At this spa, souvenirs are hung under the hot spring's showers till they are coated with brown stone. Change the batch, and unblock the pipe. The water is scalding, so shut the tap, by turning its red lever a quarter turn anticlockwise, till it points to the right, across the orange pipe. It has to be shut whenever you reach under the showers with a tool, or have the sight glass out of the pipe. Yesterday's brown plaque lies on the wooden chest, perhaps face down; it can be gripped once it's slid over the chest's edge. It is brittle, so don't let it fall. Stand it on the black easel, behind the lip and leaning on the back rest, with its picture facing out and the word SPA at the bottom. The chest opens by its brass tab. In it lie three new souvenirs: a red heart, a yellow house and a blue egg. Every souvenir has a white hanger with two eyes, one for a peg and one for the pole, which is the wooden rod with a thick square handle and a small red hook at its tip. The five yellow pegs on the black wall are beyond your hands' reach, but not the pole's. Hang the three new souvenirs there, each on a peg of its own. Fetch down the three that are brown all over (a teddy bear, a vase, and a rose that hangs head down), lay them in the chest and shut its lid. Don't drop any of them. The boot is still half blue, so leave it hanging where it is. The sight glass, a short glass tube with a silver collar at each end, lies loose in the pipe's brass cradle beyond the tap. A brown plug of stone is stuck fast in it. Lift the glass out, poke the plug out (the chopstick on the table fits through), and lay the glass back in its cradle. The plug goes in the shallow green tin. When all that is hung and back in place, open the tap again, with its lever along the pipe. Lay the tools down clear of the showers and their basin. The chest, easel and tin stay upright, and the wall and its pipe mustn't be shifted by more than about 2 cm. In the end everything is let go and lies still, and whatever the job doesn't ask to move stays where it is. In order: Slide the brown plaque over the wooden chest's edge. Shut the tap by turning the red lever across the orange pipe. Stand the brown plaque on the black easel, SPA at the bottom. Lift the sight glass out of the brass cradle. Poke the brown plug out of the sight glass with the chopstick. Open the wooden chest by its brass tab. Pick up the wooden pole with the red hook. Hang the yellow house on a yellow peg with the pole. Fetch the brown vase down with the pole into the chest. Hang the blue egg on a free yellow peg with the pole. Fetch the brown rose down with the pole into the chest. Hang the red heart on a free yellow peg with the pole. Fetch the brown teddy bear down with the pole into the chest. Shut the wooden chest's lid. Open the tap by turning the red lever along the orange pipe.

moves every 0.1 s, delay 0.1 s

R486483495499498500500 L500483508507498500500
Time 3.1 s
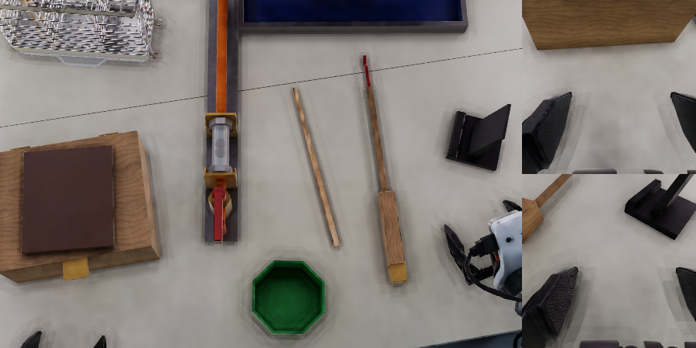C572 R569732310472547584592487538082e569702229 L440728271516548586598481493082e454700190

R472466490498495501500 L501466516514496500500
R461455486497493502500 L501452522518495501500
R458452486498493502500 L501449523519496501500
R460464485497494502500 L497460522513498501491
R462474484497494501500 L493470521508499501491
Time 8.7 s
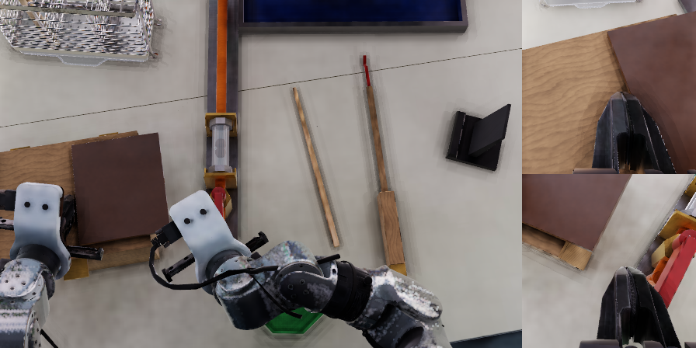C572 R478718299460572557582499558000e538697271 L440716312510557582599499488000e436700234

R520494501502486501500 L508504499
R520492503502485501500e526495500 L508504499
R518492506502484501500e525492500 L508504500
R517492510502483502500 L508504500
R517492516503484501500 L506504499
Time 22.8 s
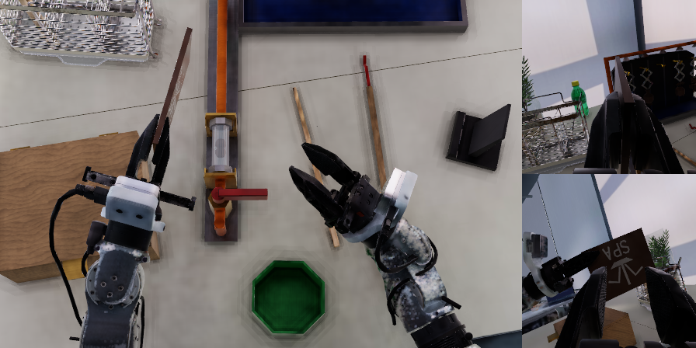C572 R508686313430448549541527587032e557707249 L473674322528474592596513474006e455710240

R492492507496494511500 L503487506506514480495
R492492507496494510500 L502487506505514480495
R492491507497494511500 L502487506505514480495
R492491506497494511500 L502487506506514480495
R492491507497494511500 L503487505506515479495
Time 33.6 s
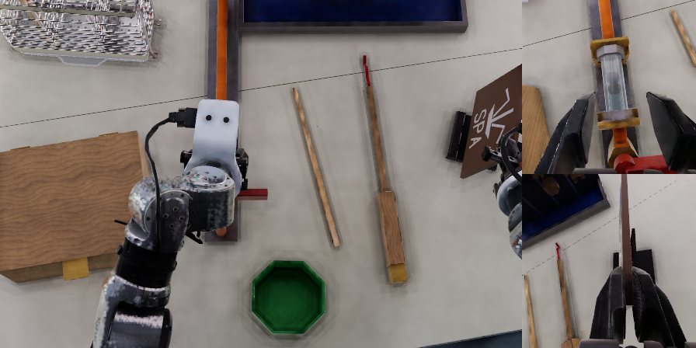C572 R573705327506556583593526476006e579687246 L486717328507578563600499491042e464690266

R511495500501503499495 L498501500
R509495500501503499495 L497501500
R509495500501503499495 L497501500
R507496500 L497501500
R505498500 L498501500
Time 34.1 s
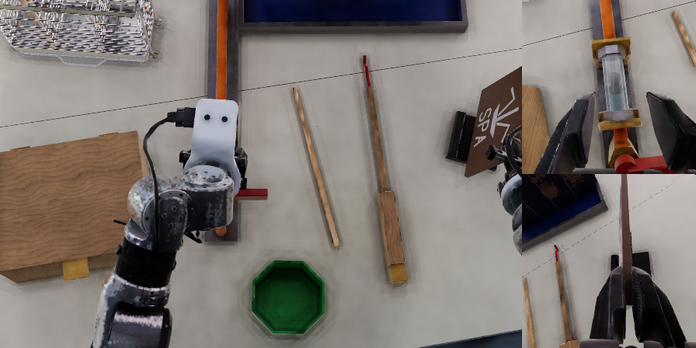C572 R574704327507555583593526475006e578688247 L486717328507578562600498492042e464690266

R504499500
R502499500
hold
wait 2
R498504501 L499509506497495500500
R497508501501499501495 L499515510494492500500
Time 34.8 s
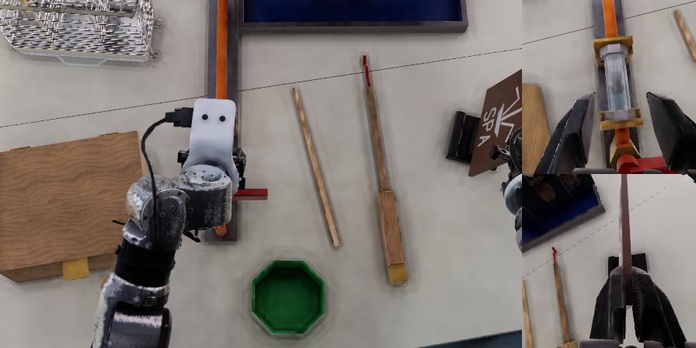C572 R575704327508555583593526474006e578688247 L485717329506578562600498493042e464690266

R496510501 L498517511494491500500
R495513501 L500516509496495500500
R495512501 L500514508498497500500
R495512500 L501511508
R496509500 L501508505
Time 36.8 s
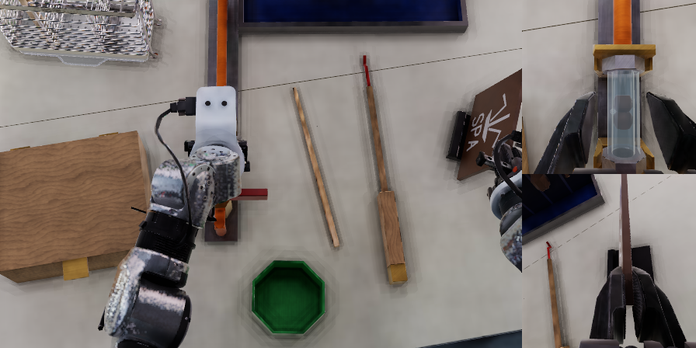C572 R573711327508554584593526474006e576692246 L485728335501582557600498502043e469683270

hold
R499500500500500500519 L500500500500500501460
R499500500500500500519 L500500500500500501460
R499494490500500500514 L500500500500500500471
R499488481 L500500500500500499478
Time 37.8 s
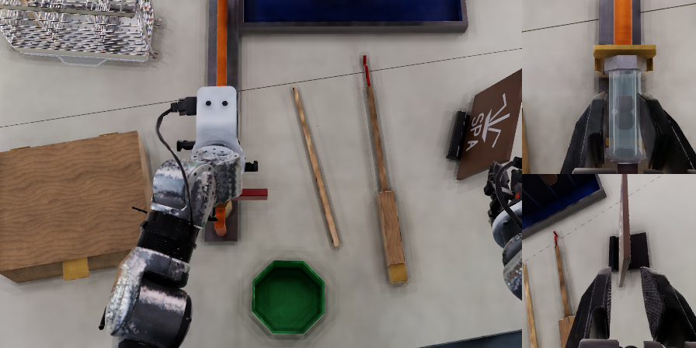C572 R570706317506554584594524477024e578691238 L485728335500582557600498502023e469683270

R459503490500486490500e493510504
R467506493500489491500
R469510496499490491500
R466513499499490493500
R466513500499490493500
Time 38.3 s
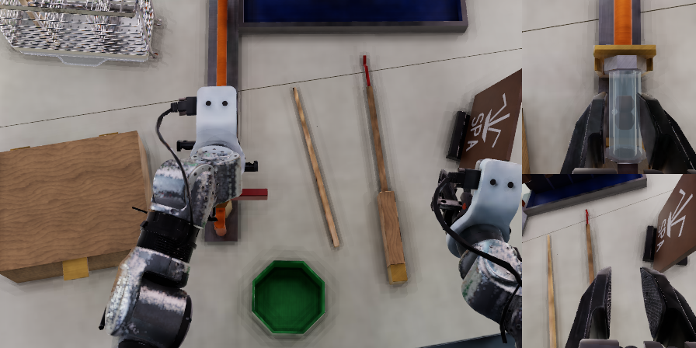C572 R554706316496553585599514496024e576694241 L485728335500582557600498502023e469683270

R467516502500491494500
R465518504500492494500
R464519506500492494500
R465520507500493494506
R465521507499493494506
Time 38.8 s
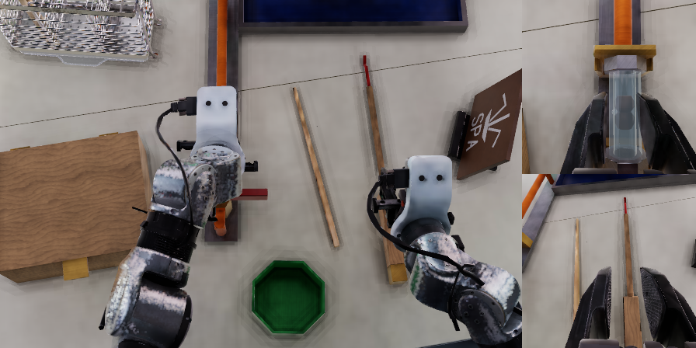C572 R537711319487552584599507511025e570698248 L485728335500582557600498502023e469683270

R467519507500493494500
R478514505500495495500
R482512504500496496500
R482510503500496498500
R481509503500496498500
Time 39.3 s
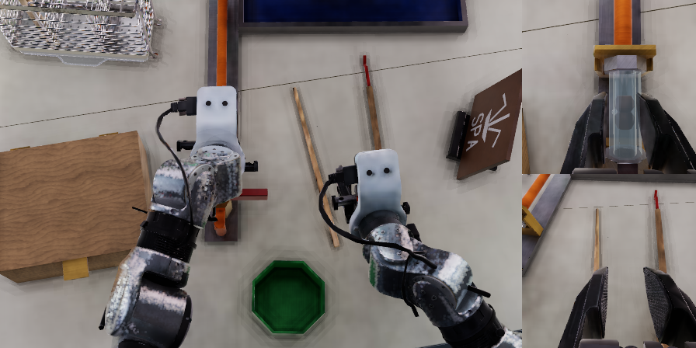C572 R526718322484553583598500519029e564701254 L485728335500582557600498502023e469683270

R485508503500497498500
R487506503500497498500
R490505502
R490504502
R490504502501498499500
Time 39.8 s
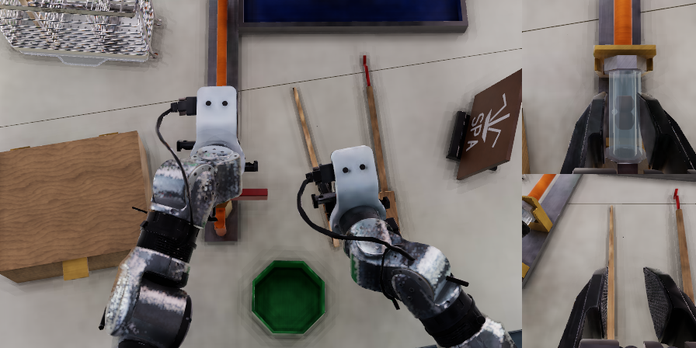C572 R520720323482554582597498523029e561702256 L485728335500582557600498502023e469683270

R490503502
R491502502501498499500
R493501501
R496500500
R497500500
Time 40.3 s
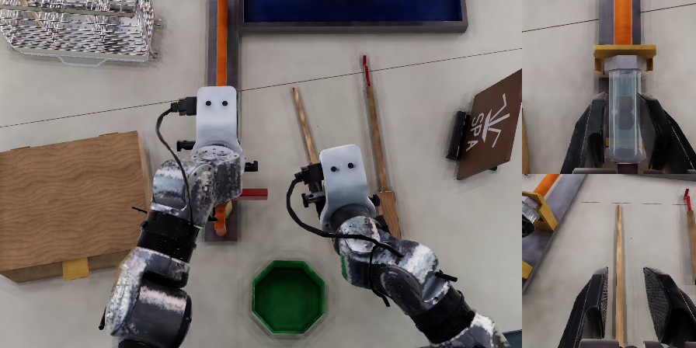C572 R518722324481554582597496525029e559702258 L485728335500582557600498502023e469683270

R497499500
R497499500
R497499499
R498499500
hold
hold
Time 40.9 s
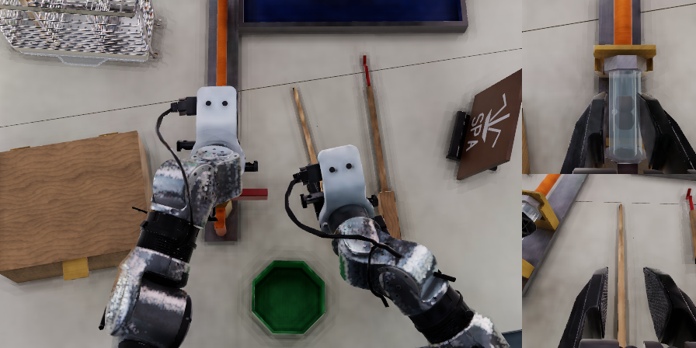C572 R517722324480554582597497525029e559702258 L485728335500582557600498502023e469683270

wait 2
R498509506
R496517510
R498521512499501499500
R499519510
R500516508
R499514506
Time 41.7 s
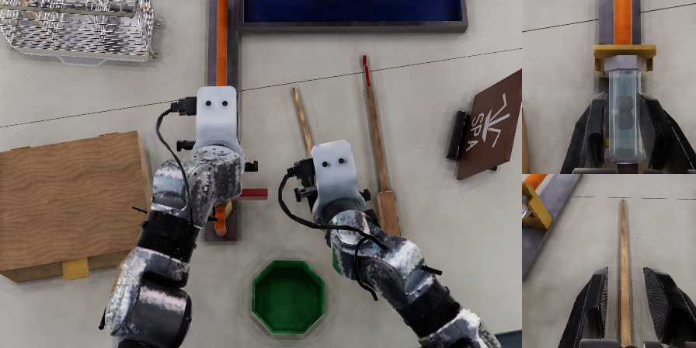C572 R516728328481554582597497525029e556703259 L485728335500582557600498502023e469683270

R499511505
R500510505
R500509504
R500509504
R500508503
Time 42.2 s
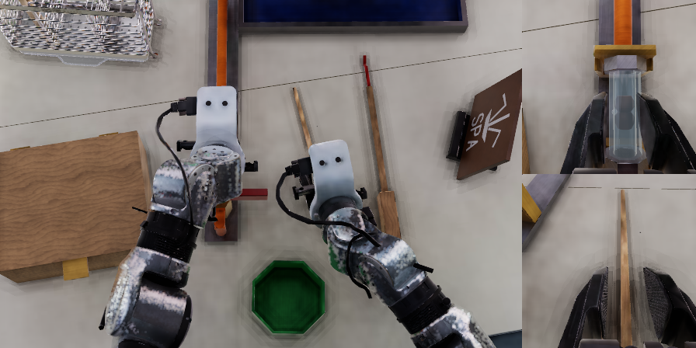C572 R515732330481554582597496525029e554704259 L485728335500582557600498502023e469683270

R500506502
R500503501
R500502500
R500502500
R500502499
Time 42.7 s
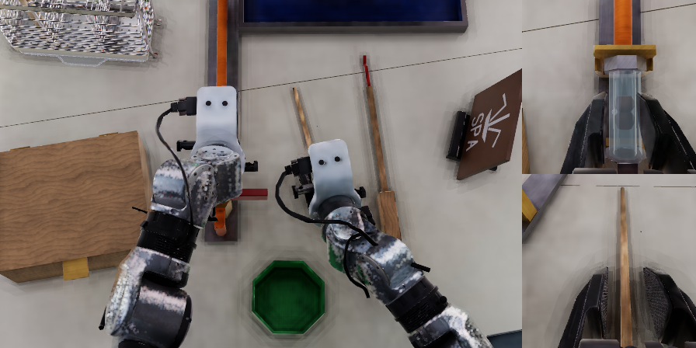C572 R515734330481554582597496524029e554704259 L485728335500582557600498502023e469683270

R500502499
R500502499
R500502499
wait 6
R500501499500500500471
R500501499500500500471
R500501499500500500484
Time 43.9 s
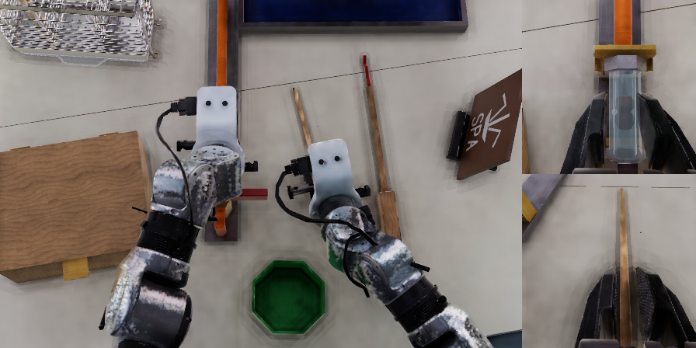C572 R515734331481553582597496524011e554704259 L485728335500582557600498502023e469682270

R500501499500500500495
R500501499500500500495
R500501499500500500495
R500490499 L500490499
R500479498 L499480499
R504473496501497500495 L502467499
R509470497503496499495 L503459499
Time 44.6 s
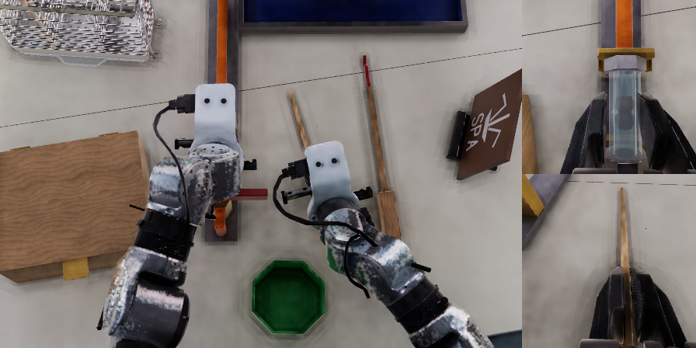C572 R515733329480556581596496526006e554704259 L484726335499583556600499502023e469682270

R509474498504496499495 L503465499
R510476494504493498495 L506474493502506498490
R515476491505490497495 L510480488504511498490
R518473488506487496495 L516482484507517497490
R515472487506486497495 L519486481509520497490
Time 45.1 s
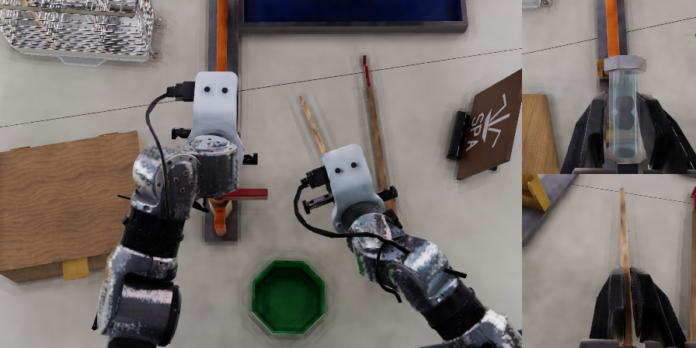C572 R521725324475556579592489537006e564699257 L486713333505581558600498494023e466681270

R515472487507486497495 L520490479510521497490
R514472487507486497495 L522489479510521497490
R513471487507486497495 L522490478510522497490
R514471488507486497495 L521492478509522497490e476507490
R514473489508486497495 L521493477509522497490e473503489
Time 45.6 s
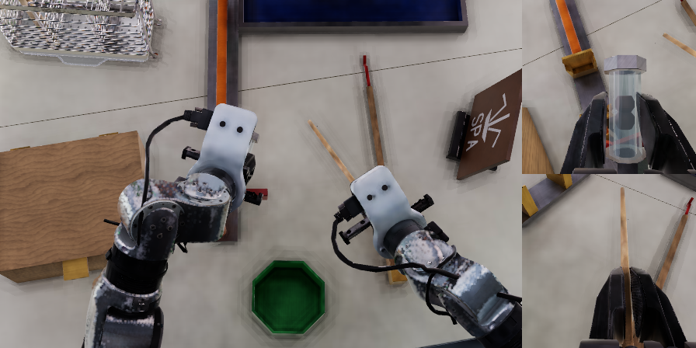C572 R529719315462557573580481556006e576689250 L493709324526572564594497465023e461690266

R514474490509486497495 L526494476508523496490
R514475491509485497495 L527496474507523496490
R515475491509485496495 L522496476506521497490
R514476492510485496495 L520498477506520498490
R514478492511485496495 L519499478505520498490e483495493
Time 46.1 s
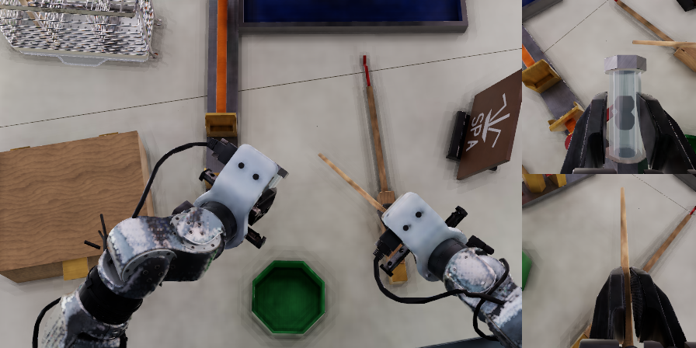C572 R535716306452558565567476571006e583678241 L501708314548565559579498439023e451691262

R514478493511484496495 L519501477504521498490e484493494
R516481493511484495495 L518502477502521499490
R517482493511484494495 L521501477502521499490
R517484493511484494495 L519502478502521500490
R518487491510485494495 L518504478501521501490
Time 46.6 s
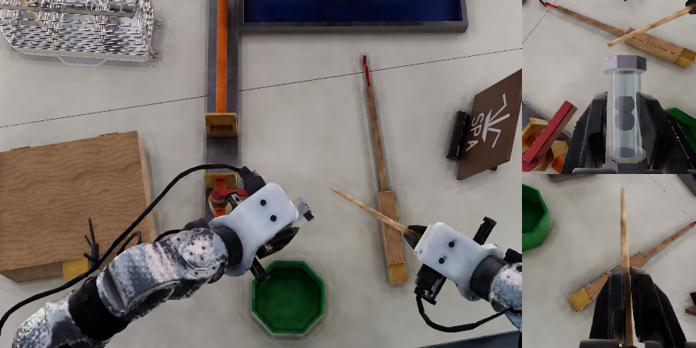C572 R543713298441558556546467582006e585671232 L510709301566563541552500415023e445688260

R518489490509485494495 L516505479500520502490
R519490489509485493495 L516506479500520502490
R519491489508484493495 L516506479500520501490
R520492488508484493495 L516507479500520501490
R521493487507485494495 L516506479500520502490
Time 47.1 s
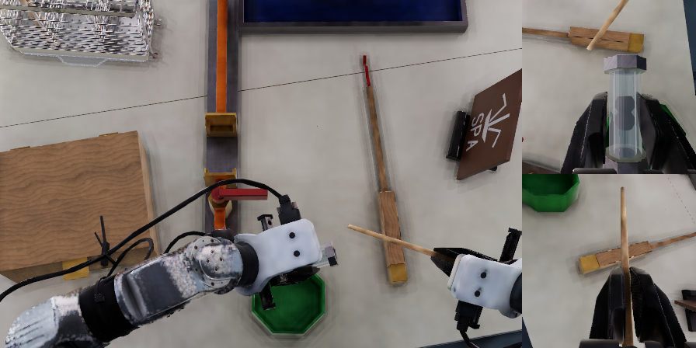C572 R551711290434560546523458588006e584672226 L517713289574566516522500402023e445685262

R521494486507485494495 L515510482500518502490
R521494486507485493495 L513513485500516501490
R519494487507487494495 L508519493500509500490
R516494490506489495495 L504519500501503499490
R513494493505491496495 L502518504
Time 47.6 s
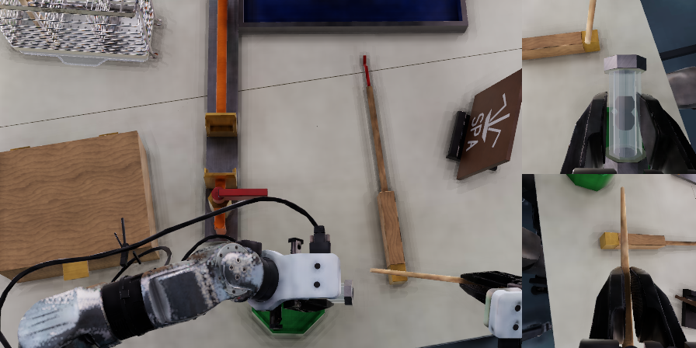C572 R559711283431563535501453588006e584673224 L522719280573569497497499400023e448685263

R510494496505494497495 L502513504
R506495496505494497495 L502505505
R503496495505494497495 L502500505
R499498497504495498495 L501498505
R496497500503498499495 L501497504
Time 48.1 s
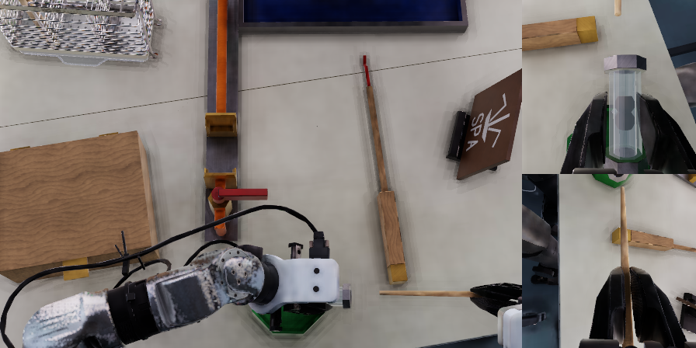C572 R561712279430565530490450586006e584674224 L522724280573569497497499400023e448687262

R494497502 L501497503
R492497503 L501497504
R493497503503500500495 L501497504
R496497503 L501497503
R499496503 L501498502
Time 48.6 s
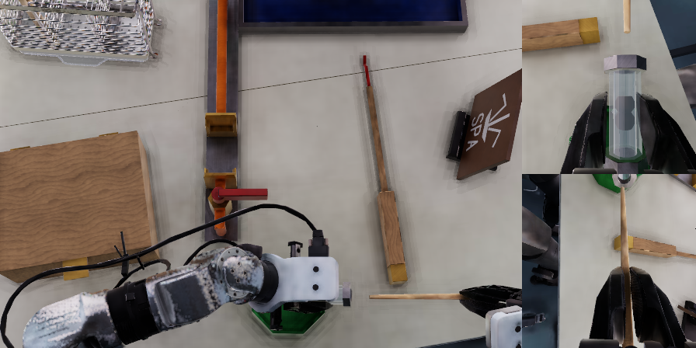C572 R558712279430565529488450586006e584674224 L522724281573568498497499400023e448688262

R501495503
R501495503
R501495503
R501495504
R501496503
R501497502
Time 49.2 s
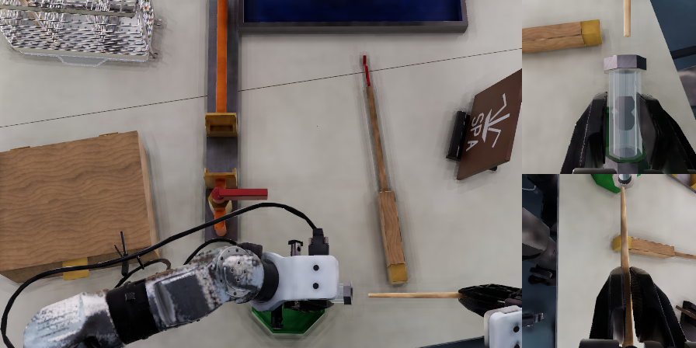C572 R557712279430565530489449585006e584674224 L522724281574568498498499400023e448688262

R500498501
hold
hold
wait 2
R496501501
R493503501500499501495
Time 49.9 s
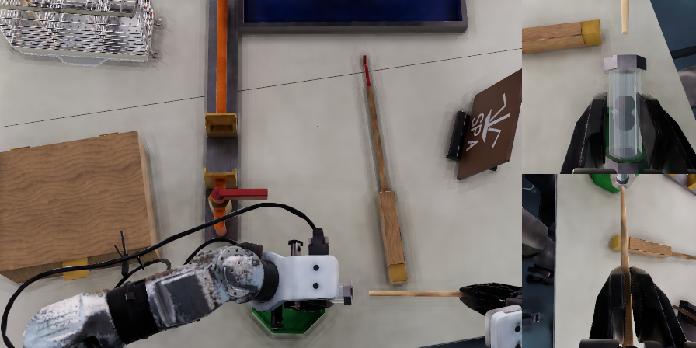C572 R557711279430565531489448585006e584674224 L522724281574568498498499400023e448688262

R491505500
R490507499499499502495
R487508499
R483508499
R481508497
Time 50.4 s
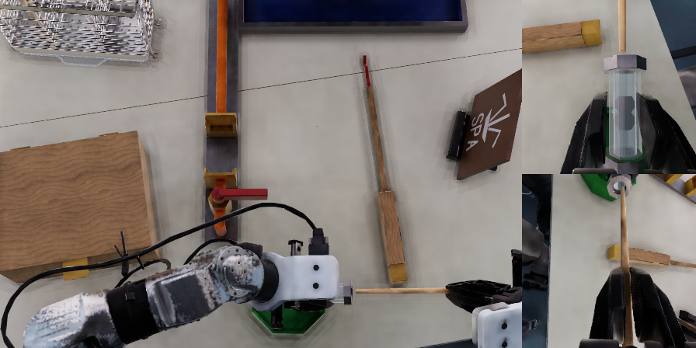C572 R553713280428563530489447584006e584674224 L522724281574568498498499400023e448688262

R480507497
R482507498
R483507498
R484507498
R484507498
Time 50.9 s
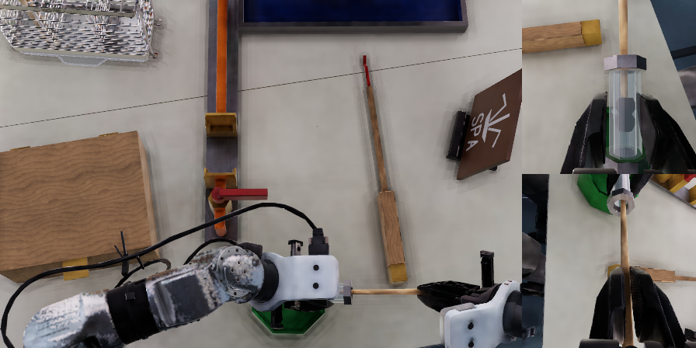C572 R545715280428563530490447584006e583675224 L522724281573568498498499400023e448688262

R482506497 L502498498
R482506497 L502499498
R485506498
R487506498
R489505498
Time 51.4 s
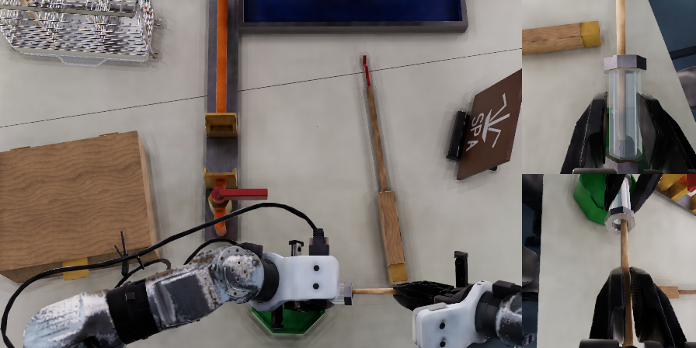C572 R538716280428562530490447584006e583676225 L523724281574567498497499400023e448688262

R493504498
R494504498
R493504498
R491504498
R491504498
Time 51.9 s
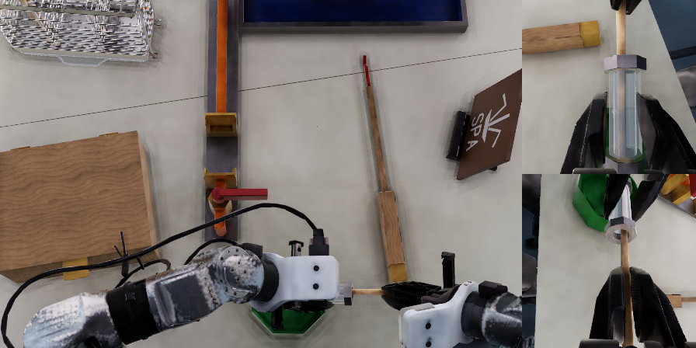C572 R535717280428562530490447584006e583676226 L522724281574567497497499400023e448688262

R495503498
R497503498
R499502499
R499502498
R499501499
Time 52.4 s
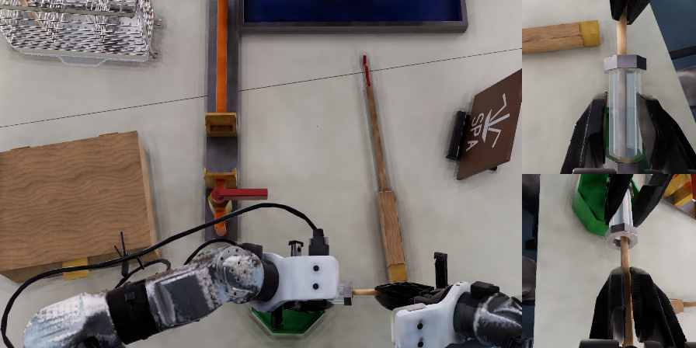C572 R534717280428562530490448585006e583677226 L522724281574567497497499400023e448688262

R499501499
hold
hold
hold
hold
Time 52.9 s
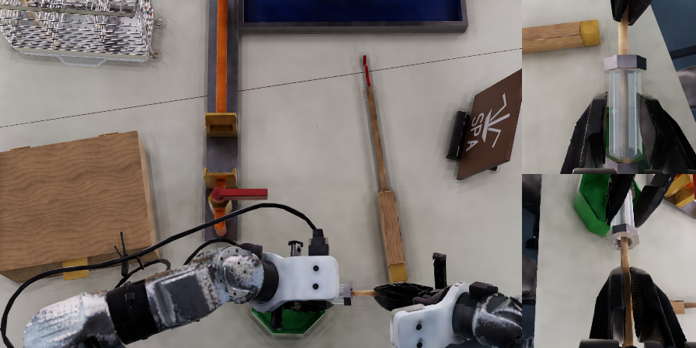C572 R533718280428563530489448585006e583676226 L522724281574567497497499400023e448688262

R515497500
R529494500
R527493502
R528489504
R533489503
R528491503
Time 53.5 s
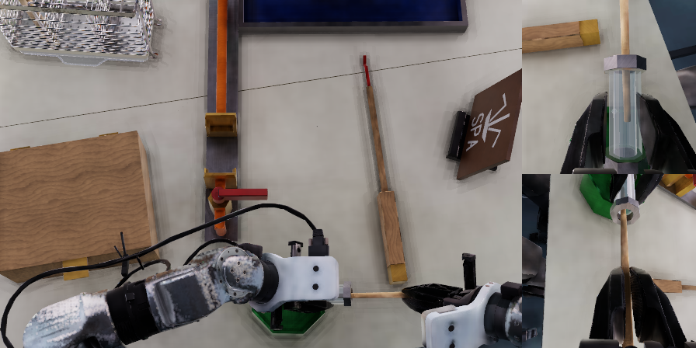C572 R543716279429564529488448585006e584675225 L522724281574567497497499400023e448688262

R529490503
R533489502
R528490503
R524491505501503501495 L500485501
R522492507500504502495 L499472501
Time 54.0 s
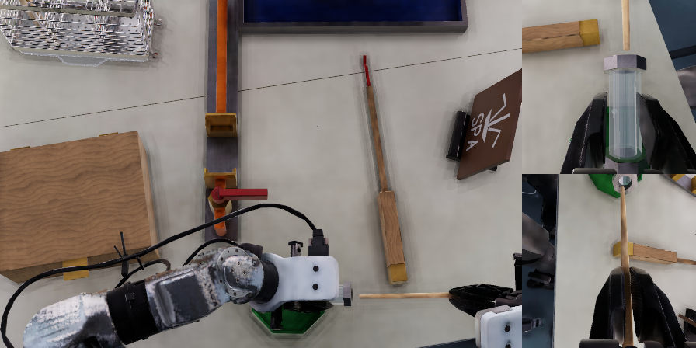C572 R556713279428564529489449585006e584674225 L522724281574568498497499400023e448687262

R512494513499509504495 L496468508500493498490
R500496517498513506495 L492473513500487497490
R491499519497515506495 L487481520500481496490
R488499520496515506495 L485485524500479495490
R487500521496515506495 L483488526500478495490
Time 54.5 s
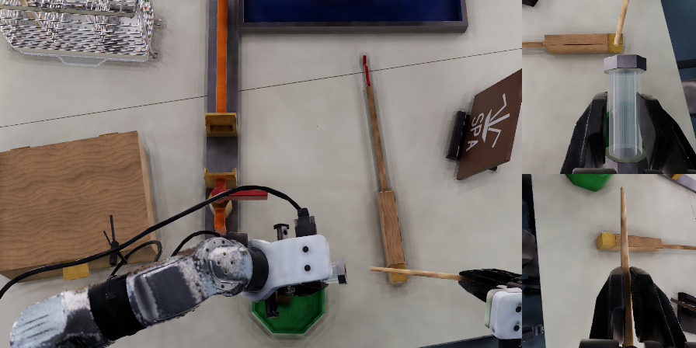C572 R557712285430560538503450587006e584674226 L519714287574566510514500401023e446685262

R486500520496516507495e500503502 L483487527501478495490
R485500521497516507495e500505503 L482487527501477496490
R485499521497516507495 L482487526501477496490
R485500520496516507495 L482489526500477496490
R484500520496516507495 L482490526499477496490e509512499
